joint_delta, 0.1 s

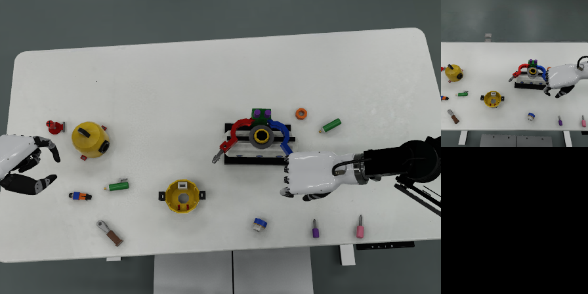R joints 88 -49 -14 95 -109 -3 39, 301 -135 153, -43 10 -90, 20 98 2, 19, tips -41 129 186, -45 169 205, -49 122 151, -69 128 142, -89 134 133. L joints -110 92 37 -99 64 -24 -14, 349 346 220, -1 -65 -76, 99 -12 9, 24, tips 37 98 198, 41 158 210, 44 111 155, 65 115 148, 87 119 142. Camera 158 27 959, 30 0 -95, 0 -100 0

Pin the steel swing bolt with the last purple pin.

R496479493511482479513506t500501500i500499500m500500500r500500500l500500500 L500500500500500500500501t500500500i500499500
